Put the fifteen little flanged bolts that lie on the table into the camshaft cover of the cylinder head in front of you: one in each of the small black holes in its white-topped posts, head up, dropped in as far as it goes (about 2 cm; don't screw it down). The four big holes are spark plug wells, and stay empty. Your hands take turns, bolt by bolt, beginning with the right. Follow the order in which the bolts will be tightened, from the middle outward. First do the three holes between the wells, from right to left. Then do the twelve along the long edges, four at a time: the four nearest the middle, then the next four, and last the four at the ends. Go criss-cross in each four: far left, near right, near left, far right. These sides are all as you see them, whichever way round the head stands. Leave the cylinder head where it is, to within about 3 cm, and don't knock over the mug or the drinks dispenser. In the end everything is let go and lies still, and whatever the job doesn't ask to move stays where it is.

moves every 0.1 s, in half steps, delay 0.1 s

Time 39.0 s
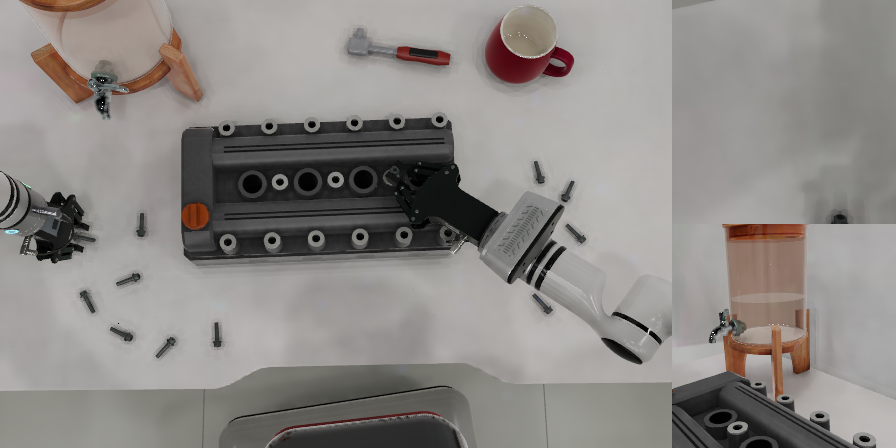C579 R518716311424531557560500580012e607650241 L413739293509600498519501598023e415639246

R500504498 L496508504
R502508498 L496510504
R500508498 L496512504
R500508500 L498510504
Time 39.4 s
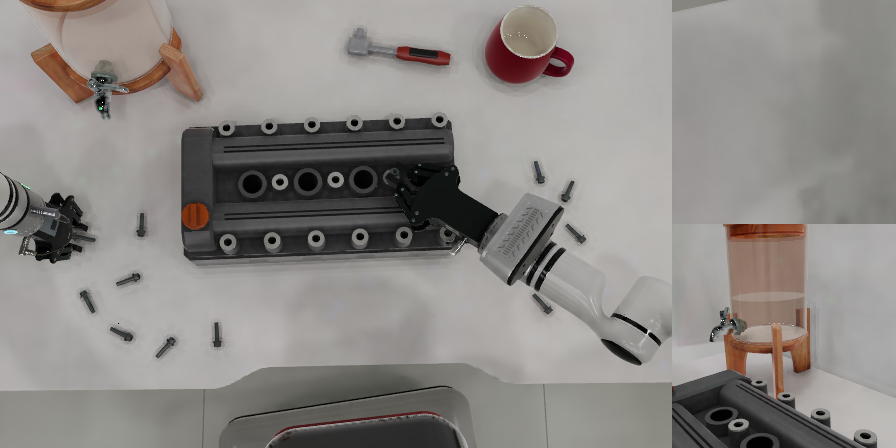C579 R518717311424531558560500580012e606650241 L412741293509600498519501598023e417639247

R498508502 L500510502
R498510502 L500510502
R498508502 L500508502
L500504504
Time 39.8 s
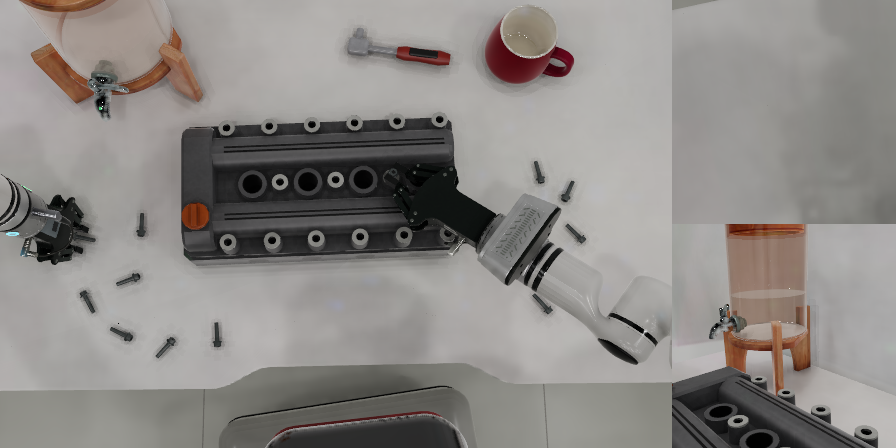C579 R517718311424531557560500580012e605651241 L411743293509600498519501598023e418639248

L502502504
L502502504
L500504502
Re501504490 L500504502
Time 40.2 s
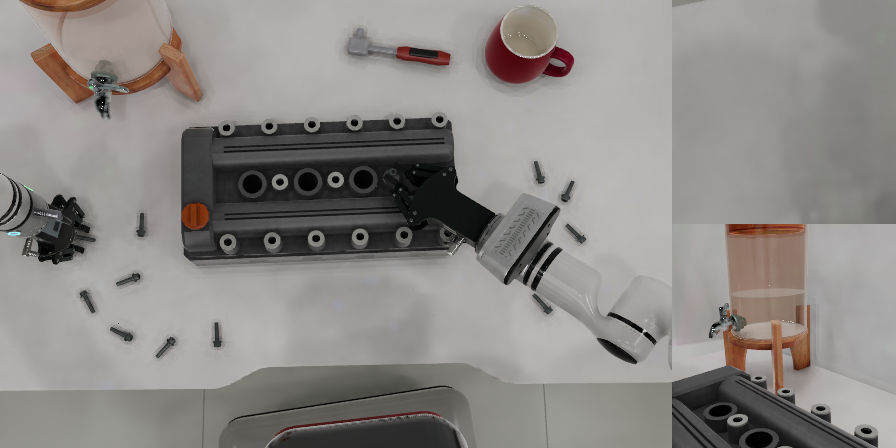C579 R517718311424531557560500580012e605651241 L412743293509600498519501598022e419639249

L500500500
hold
hold
L496500496
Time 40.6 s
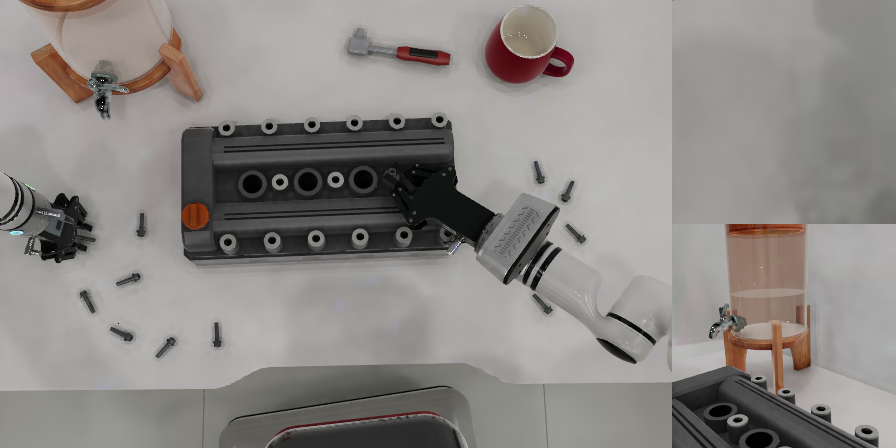C579 R517718311424531557560500580012e605652240 L412743294509600499519500598022e419639249

L496500498
Le505496508
hold
hold
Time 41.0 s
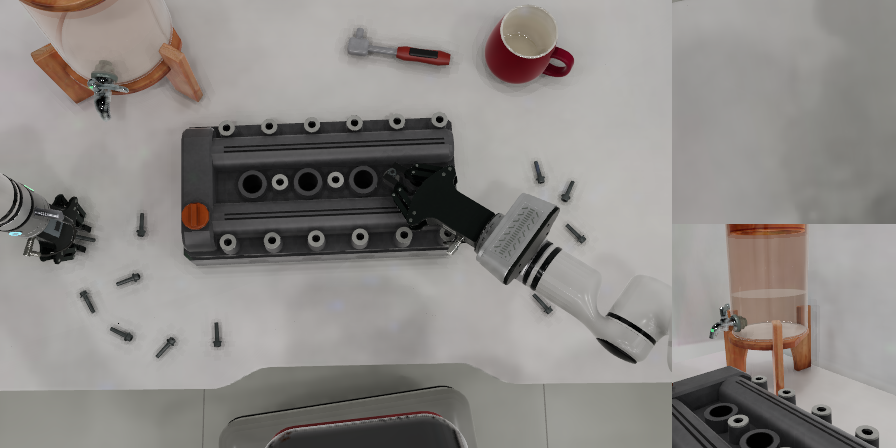C579 R517718311424531557560500580012e605652240 L412743294509600498519500598022e419639249

hold
R500500500500500500514 L500500500500500500478
R500500500500500500512 L500502500500500500478
R500500500500500500509 L500500500500500500489
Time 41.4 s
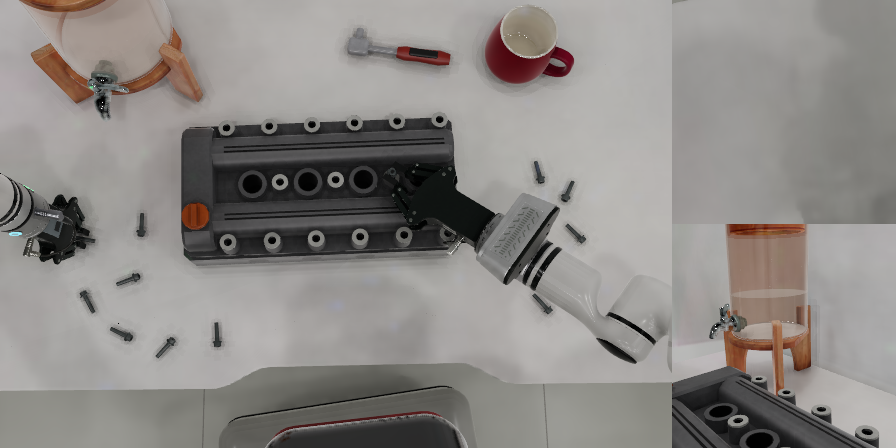C579 R517718311424531557560500580021e605651240 L412744293509600498518500598011e418639248

L500500500500500500489
R504486498502496498500 L502484502502504502489
R508472497506492495500 L504470502504506502490
R520468498513484489500 L506456501510512503490
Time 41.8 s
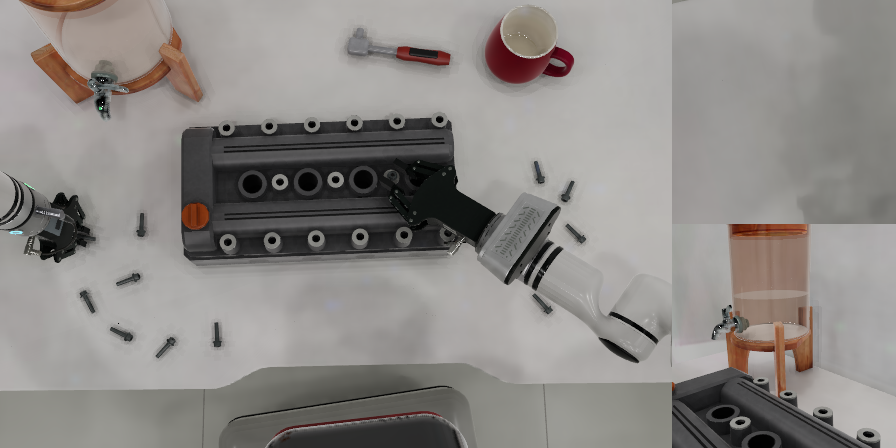C579 R517716311423531556559498581022e607649241 L413740295509600500521498598011e415640245

R528474497518478482500 L508448501515518507490
R536478499520474480500 L518446502519522508490
R538484496522472480500 L524450502521522508490
R542490498524470478500 L532454503521522508490
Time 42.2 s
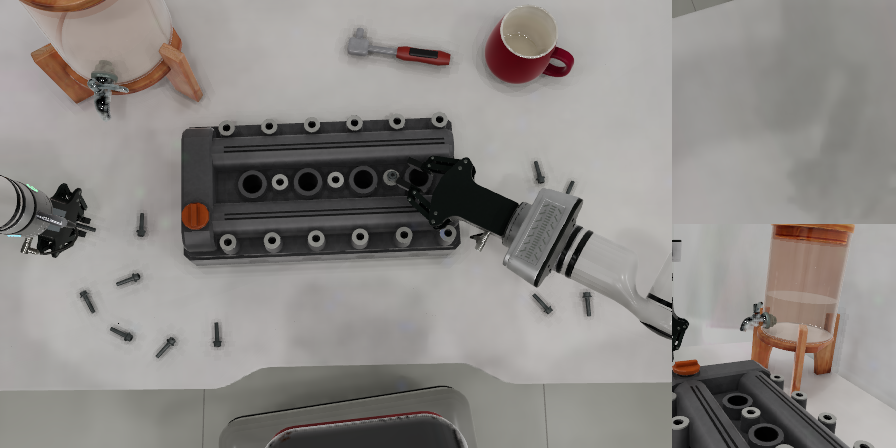C579 R523712309418534546542481589022e611641246 L418730296505599513534487593011e406640235

R542492498522470480500 L535458505519522510490
R542494500522472480500e507474513 L541462508519522508490
R542496498524472480500e507480507 L545464510521522508490
R542502494522472480500 L547468510521522508490
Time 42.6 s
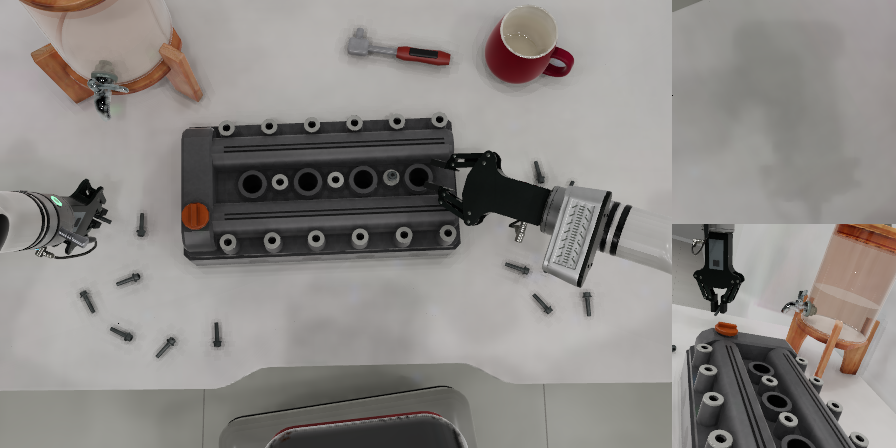C579 R531711308415539535519462590022e612635251 L426721298501596526549476584011e403640229

R542502496522472478500 L551470511521524508490
R540502498524472480500 L553472511521522508490
R542502496522472480500 L557474511521522508490
R542506494520472480500 L559478513521524506490
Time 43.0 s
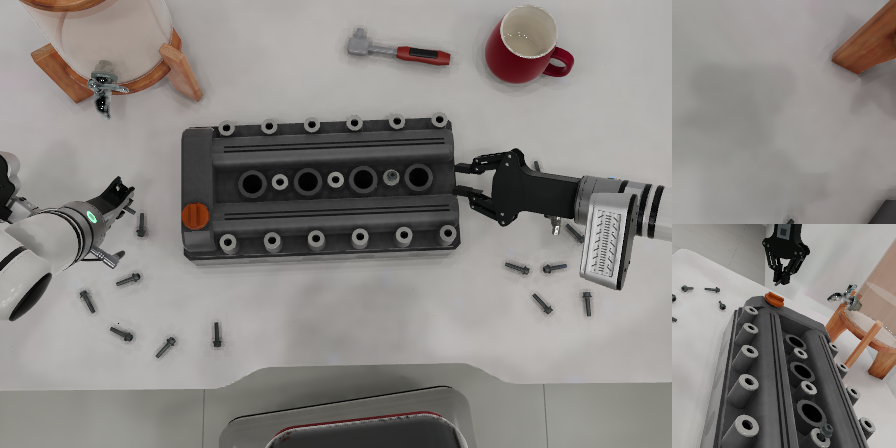C579 R539712307415547524495447585022e612632254 L436715301501591540564469570011e403642226

R540504498522472480500e497494506 L559478513521522506490
R540508496522472480500e498498504 L559480513521522508490
R540510494522472480500 L561482510519522508490
R540512494520472480500 L561484510519522506490
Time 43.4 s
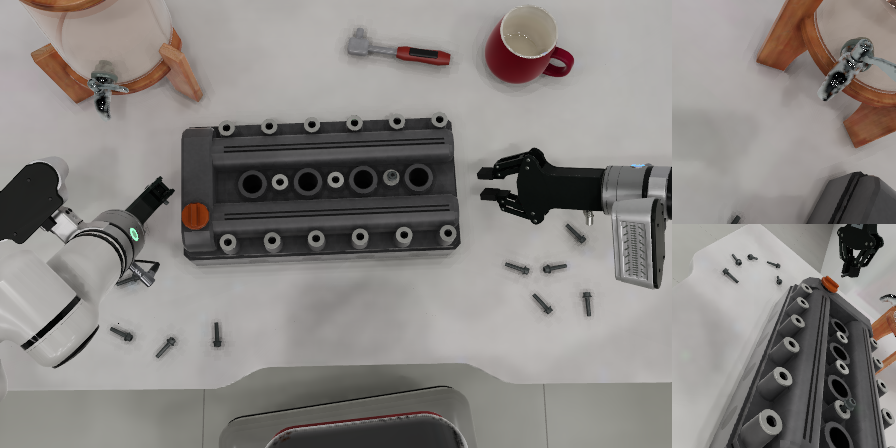C579 R547714305419556516470437572022e611630256 L448711303503585553576464554011e406646225

R538508498520472480500 L563484512521522506490
R540510494522472480500 L563488512521522506490
R538510496522472480500 L565488510521522506490
R540512496520472480500 L563490510521522506490
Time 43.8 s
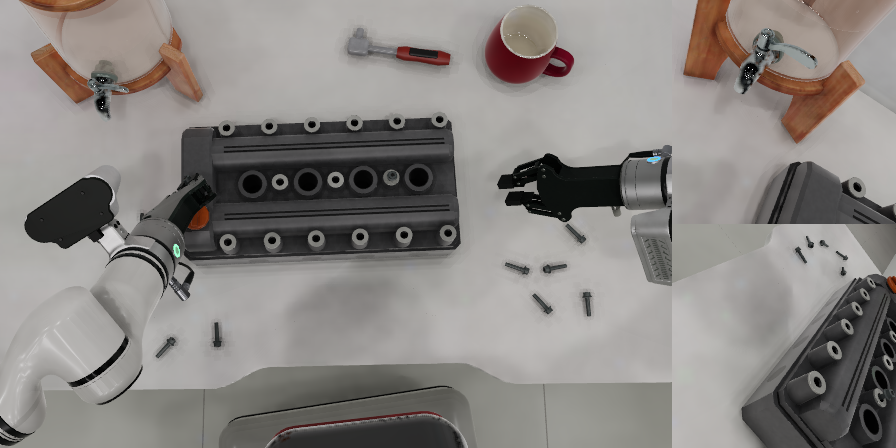C579 R555716304425565509448433553022e610627258 L460709306508576564585462535011e410650224

R538512496520472480500 L565490510521522506490
R538514496522472480500e508490497 L563494510521522506490
R538514496522472480500e509490493 L561496510521522506490
R538518494520472480500 L559498511521522508490
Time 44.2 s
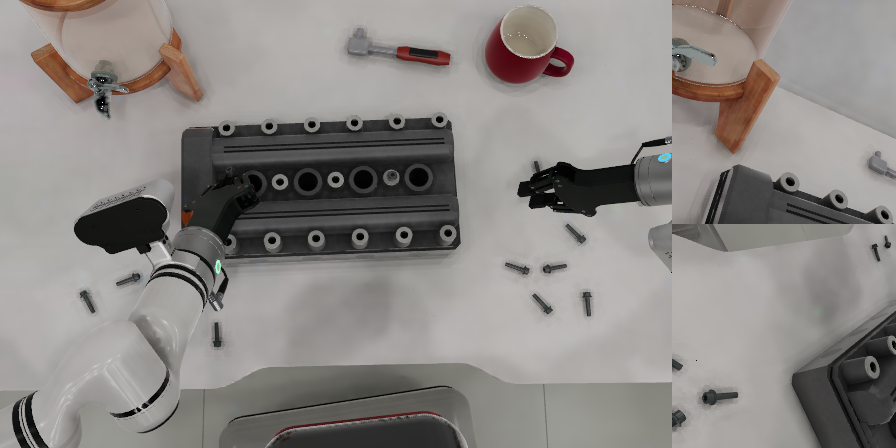C579 R562719304433574506430435530022e611624259 L473707308516566573591462515011e414654223

R538520494520472480500 L561500510521522508490
R536518497522472480500 L561504510521522506490
R536518497522474480500 L559506511521522506490
R534522497522474480500 L553508507519520508490
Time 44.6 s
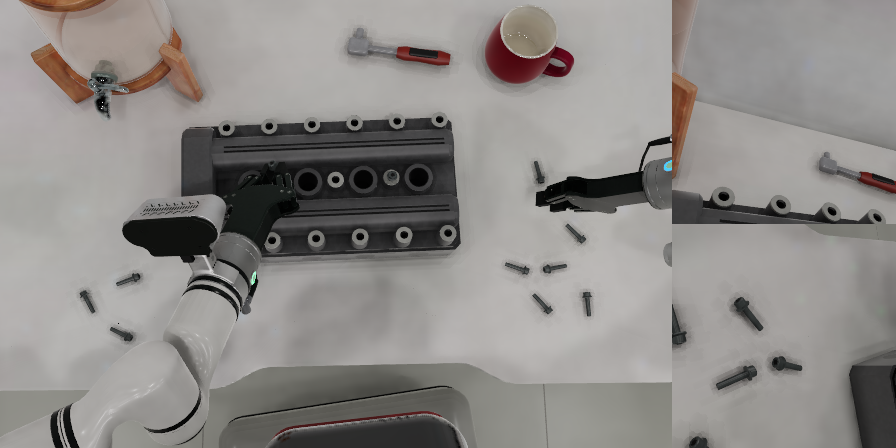C579 R569723303443582506418443505022e613622258 L486708310525556579594467494011e418658221

R536524495520472480500 L549510506519520508490
R530524495520472480500 L543510504521522508490
R528524497520472480500 L534512503521522508490e513514471
R522522496520472480500 L528514501519522508490e513514467
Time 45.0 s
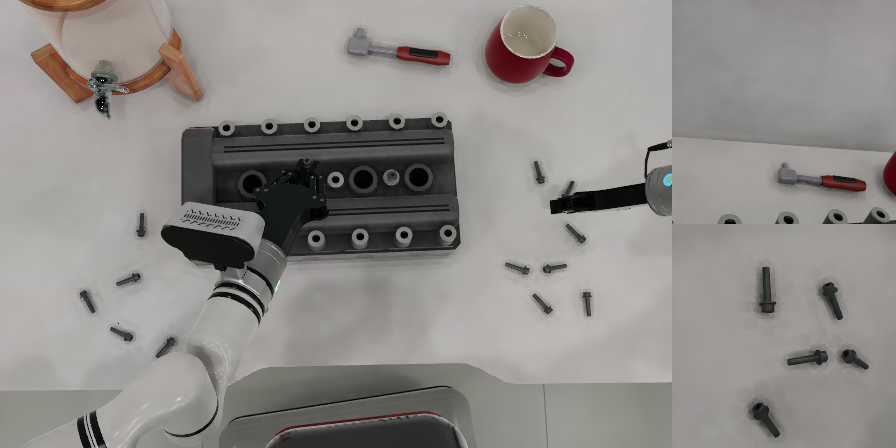C579 R575729302454589508412456479022e615619256 L495709311534545582593475474011e421661217

R518522496522474480500e513494485 L524516502519520506490
R512518497522472480500e513494485 L518516500521520506490
R512516497520472480500 L514516497519522508490
R506508499513484489500 L508514495511514507490e512508479
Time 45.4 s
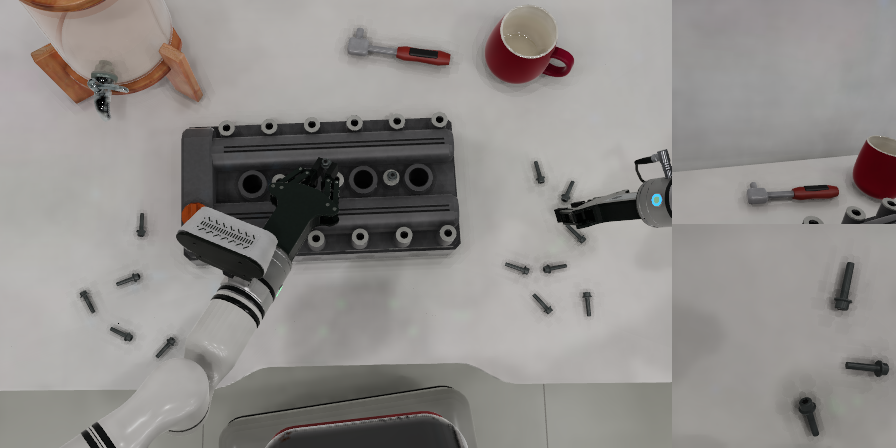C579 R578733301466593514413474457022e616617255 L499711312545535582589484457011e424663212

R504506502513482489500 L506512495513514507490
R506510501519476484500 L510510497519518508490
R502506500513484489500 L506510497515516513490
R498502502513484489500e504500496 L500502504517516512490
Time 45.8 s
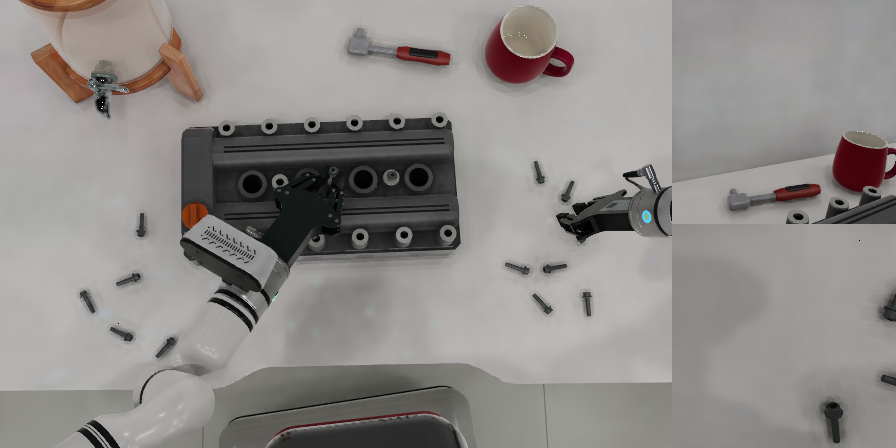C579 R579735301471594519418486445022e616615255 L501714310552531580585491448011e423662214

R502504504517478484500e502498498 L500502504519516506490
R500510498515478487500 L498506504517516510490
R500510498509482491500 L499502508515512507490
R497500506508490495500 L500500504508506501490
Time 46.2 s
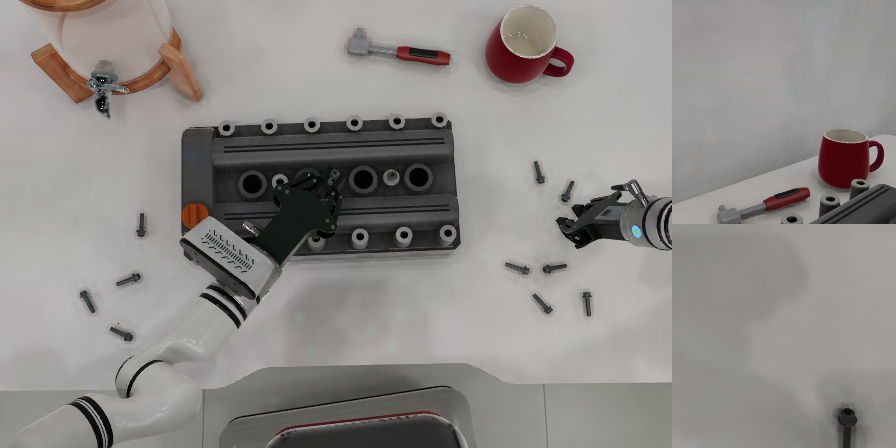C579 R579737302477594525425499434022e616615256 L501716310559525577580499440011e421659222

hold
Re505506493 L502494502
Re507508491
R505504493
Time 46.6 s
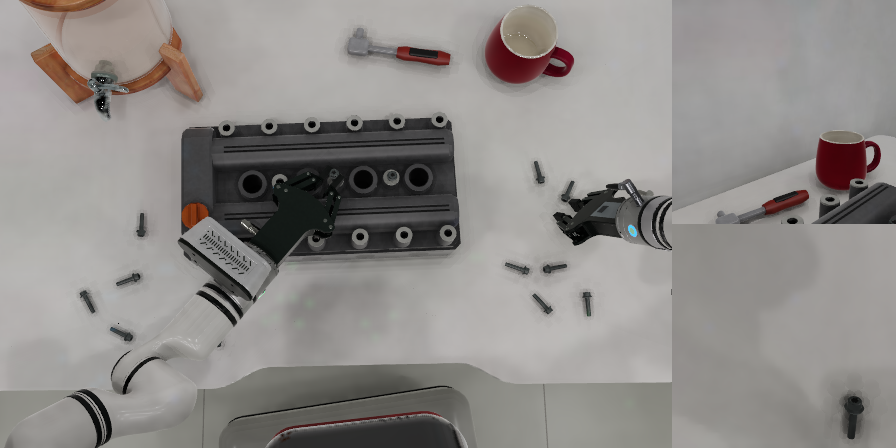C579 R579736302477594526425500433022e616615256 L500716310559524577579501439011e421659224

R502502496
R498498504
hold
hold
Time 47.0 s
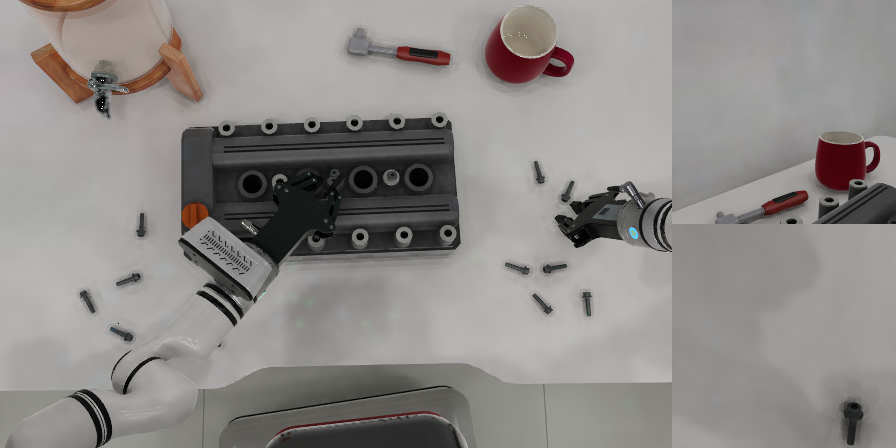C579 R579736302477594526425500433022e616615256 L501716310559524577579501439011e421659224

hold
hold
hold
R507504491 L500502500
R512510483 L500504500
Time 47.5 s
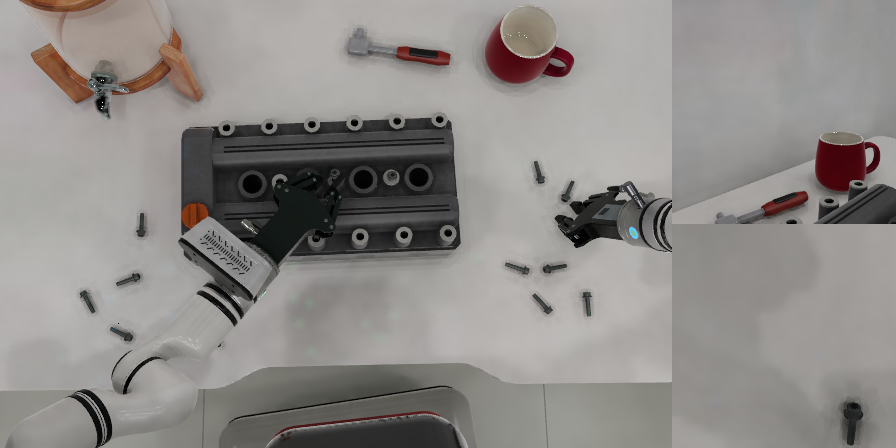C579 R579737301477594526425500433022e617616254 L501715311559524577579501439011e421659224

R516512480 L500508500
R516512482e519526464 L500508498
R515512487e519530462 L500506498
R514518479 L500506500e505506487
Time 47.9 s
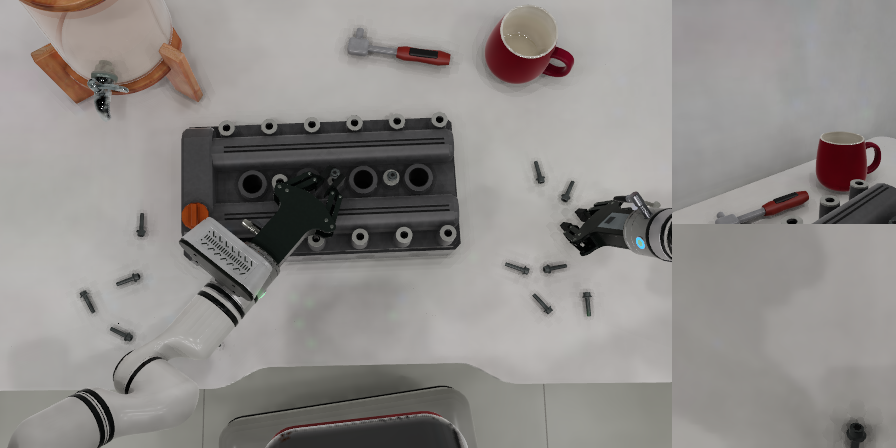C579 R582739299477594526426501433022e619618251 L501716311559524577579501439011e422659224

R507512485 L500506500e505508487
R504506496 L497512494
R506508495 L495514494
R504510496e504520484 L498512496
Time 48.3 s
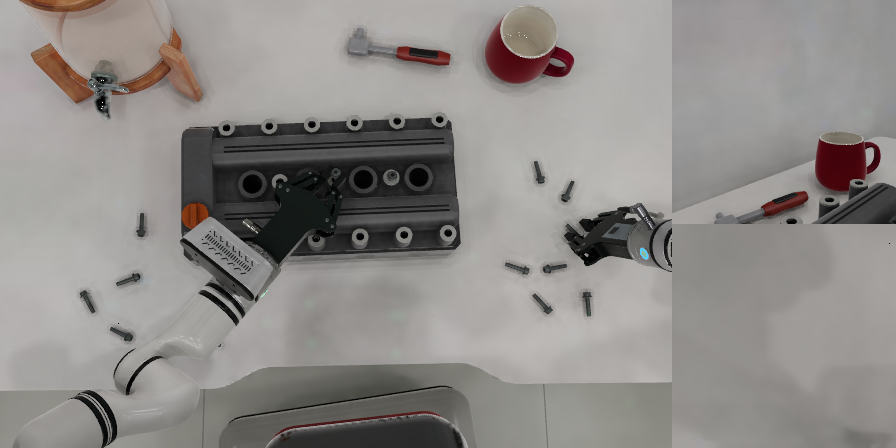C579 R584741296477594526426500433022e620621248 L501717311559523577579501439011e423660223

R502510498e503520484 L500510498
R503512494 L502510500
R503512494 L502510502
R500506500 L502508500
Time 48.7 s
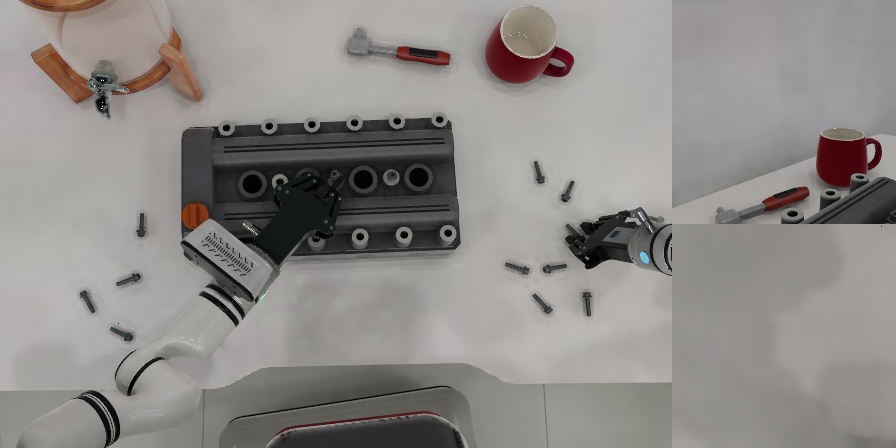C579 R584743296478594526426500433022e620623246 L501719311559524577579501439011e424661223

R498502500
hold
hold
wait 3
R498500500498500500478 L500500500500500502514
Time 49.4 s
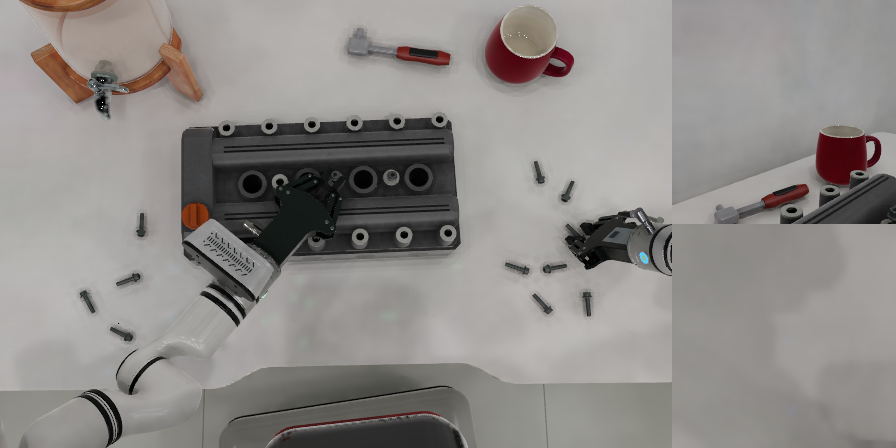C579 R584743296477594526425500433022e620623246 L501719311559524577579501439011e424661224

R498500500498500500478 L500500500500500502512
R498500502500500500489 L500500500500500500509
R498500500500500500489
R496484500498504502489 L494486501502500504500
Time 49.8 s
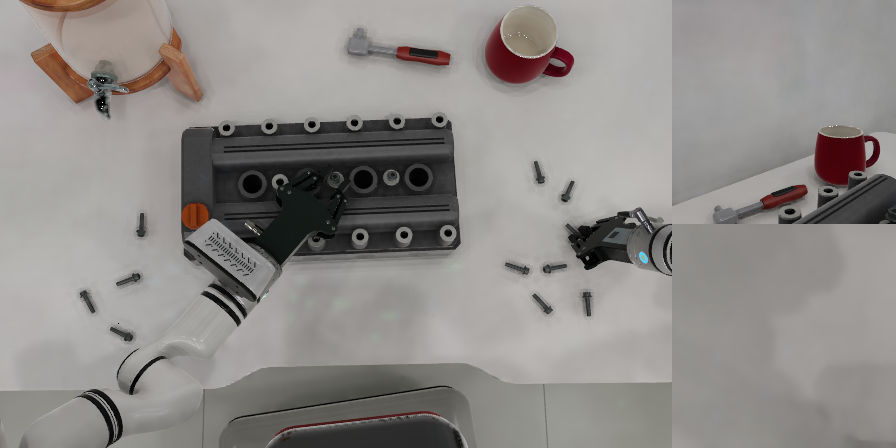C579 R584744296478594525425500434012e620623246 L501719311559524577579501439022e423660223

R494470499494508505490 L494470499505502508500
R484450501489516509490 L480462500512504517500
R472440503483524512490 L470464497519506526500
R456442506481526512490 L459468496519508530500
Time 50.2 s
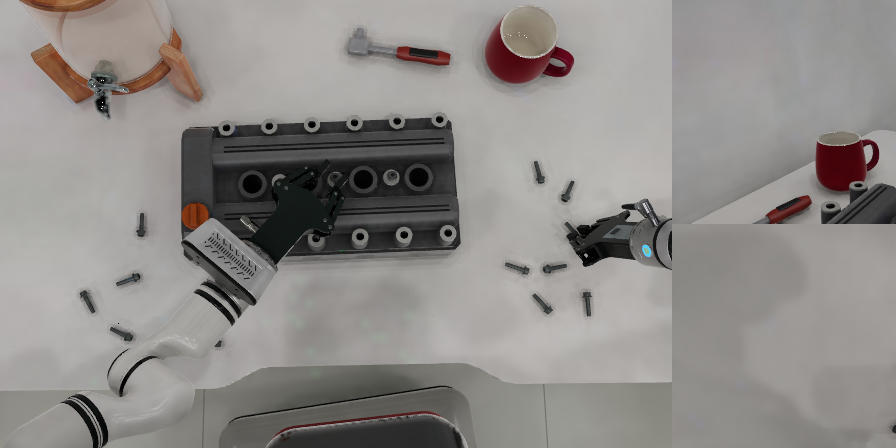C579 R580735295474594520418490444012e621619247 L499712311559524577576517437022e418659220

R448448507479526514490 L455474494519510530500
R466468505489514509490 L468486497512504519500
R466474505489516507490 L466492497512504521500e480488482
R452470500481524510490 L461488494517508527500
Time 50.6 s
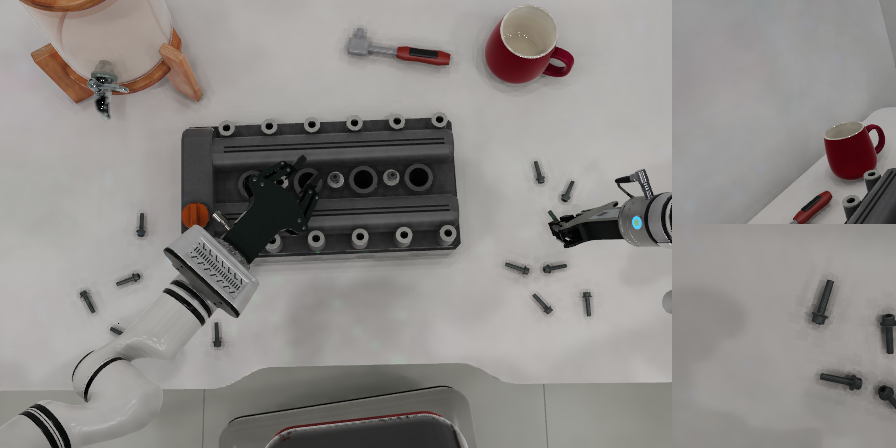C579 R572728295470594514412478459012e619615251 L492708310558526577568536436022e412655216

R458474506489514509490 L466492499512506519500
R456478506489516509490e491506511 L466496497510506521500
R446478501481524512490 L459494496515508531500
R456484502489514509490 L468496497510504521500
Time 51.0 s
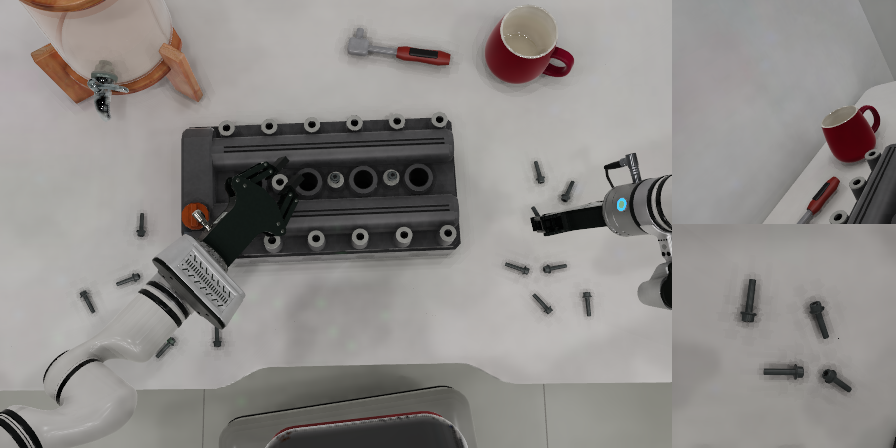C579 R562722297464593508409467476012e617614254 L485706309558528577556555438022e408652214

R456484504487516509490 L465500495510506521500
R444480503481524512490 L457498494515510529500
R454482504489516509490 L466498497510506521500
R454486504489514509490 L468498497508506521500
